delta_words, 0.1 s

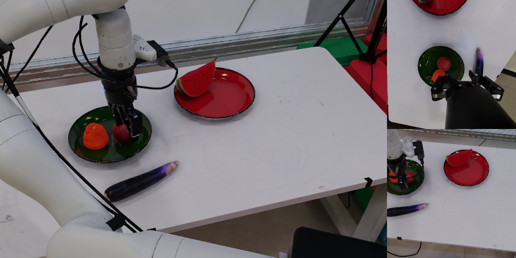R -166 721 751, -1 100 0, 56 0 -83, 71. Camera 813, 0 69 73, 100 0 0

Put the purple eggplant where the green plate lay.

R right 19 near 61 tipaway 0 close 1
